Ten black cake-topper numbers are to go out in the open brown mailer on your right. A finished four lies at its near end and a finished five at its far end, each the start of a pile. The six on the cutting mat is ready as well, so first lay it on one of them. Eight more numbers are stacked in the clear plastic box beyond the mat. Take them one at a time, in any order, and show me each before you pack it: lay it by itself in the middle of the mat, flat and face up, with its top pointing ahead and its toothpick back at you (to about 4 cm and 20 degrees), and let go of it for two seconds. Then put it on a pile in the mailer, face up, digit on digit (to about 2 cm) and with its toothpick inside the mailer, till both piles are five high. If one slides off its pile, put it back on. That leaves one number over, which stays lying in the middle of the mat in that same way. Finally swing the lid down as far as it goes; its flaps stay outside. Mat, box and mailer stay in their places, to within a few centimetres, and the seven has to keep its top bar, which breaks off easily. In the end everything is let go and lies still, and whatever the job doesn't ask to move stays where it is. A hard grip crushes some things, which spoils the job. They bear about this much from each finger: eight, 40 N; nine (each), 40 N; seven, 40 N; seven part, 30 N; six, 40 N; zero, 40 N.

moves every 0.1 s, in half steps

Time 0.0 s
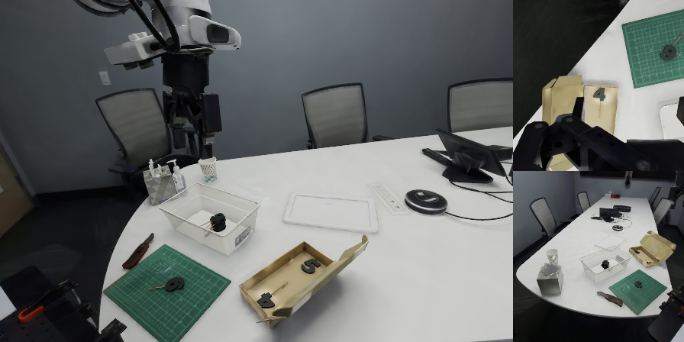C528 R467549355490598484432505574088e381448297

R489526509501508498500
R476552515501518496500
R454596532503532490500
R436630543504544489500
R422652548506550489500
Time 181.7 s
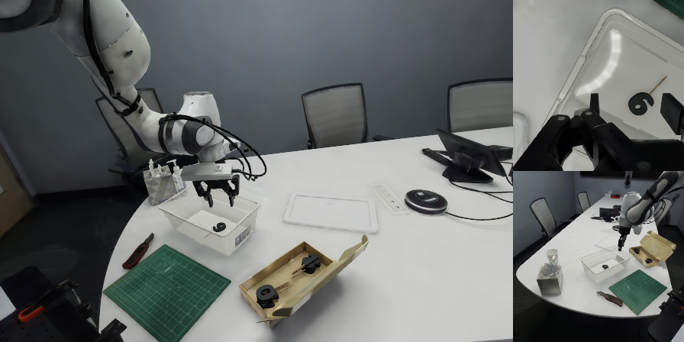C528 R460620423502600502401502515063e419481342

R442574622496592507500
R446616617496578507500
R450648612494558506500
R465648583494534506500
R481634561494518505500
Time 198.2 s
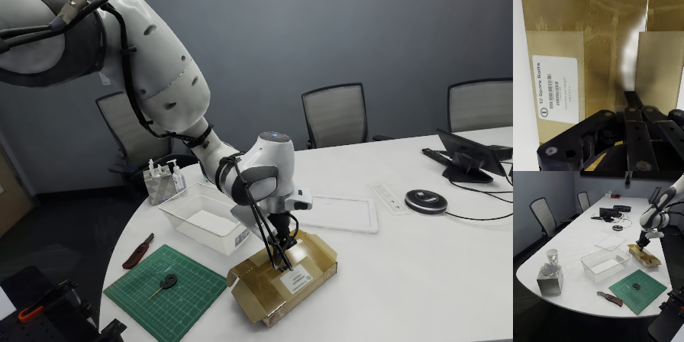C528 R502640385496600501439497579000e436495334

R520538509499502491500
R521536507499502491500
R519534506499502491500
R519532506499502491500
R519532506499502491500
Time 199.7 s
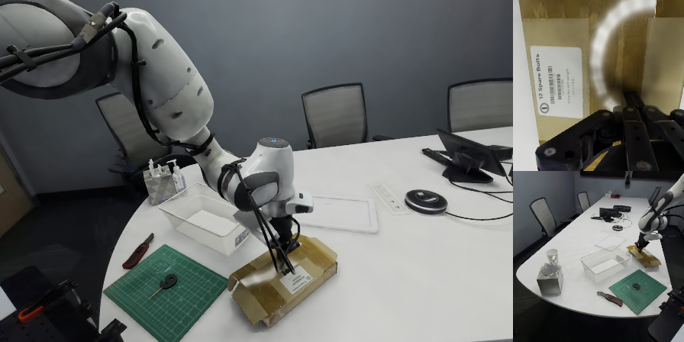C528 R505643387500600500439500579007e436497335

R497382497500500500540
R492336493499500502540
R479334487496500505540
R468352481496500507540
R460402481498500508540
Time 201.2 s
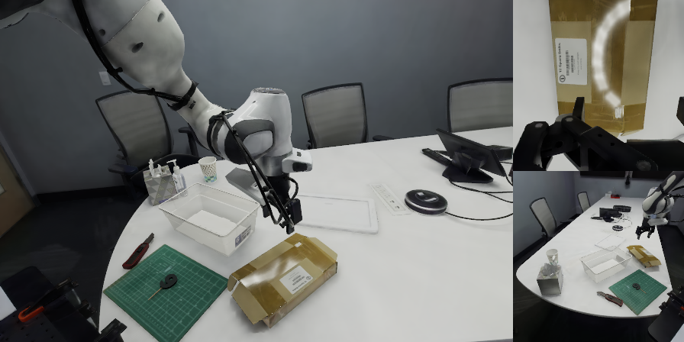C528 R504616386500600500439500579088e427480330

R503504499
R504504501
R505504504
R505504504
R505504504
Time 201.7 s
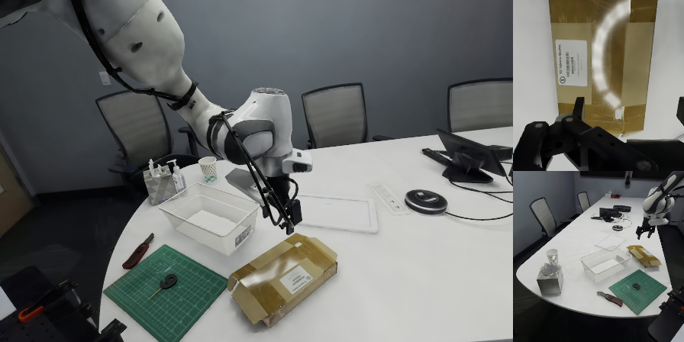C528 R503616386499600500439500579088e427480330

R505504504
R505504504
R505504504
R505504504
R505504504
R505504504
R505502504
R505502504
R504502501
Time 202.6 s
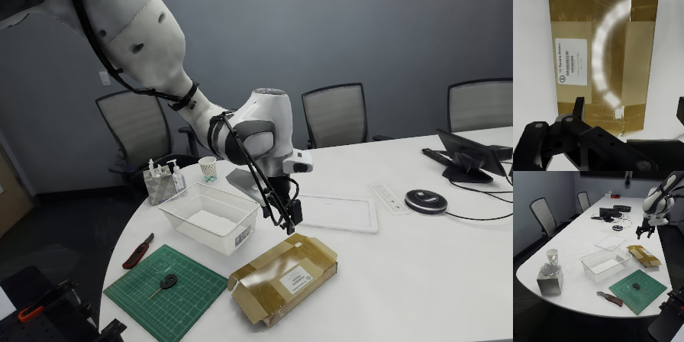C528 R504616386500600500439500579088e428480330

hold
hold
hold
hold
hold
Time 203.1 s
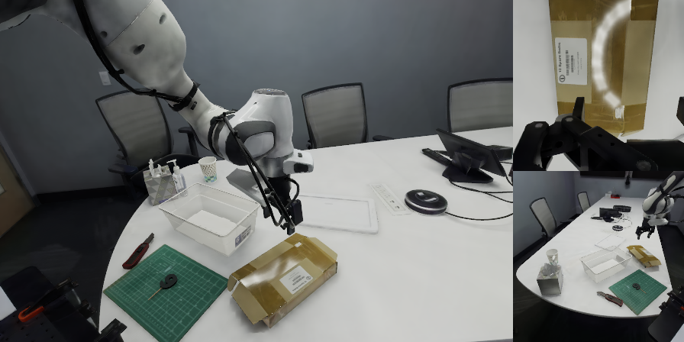C528 R504617386500600500439500579088e428481330

done
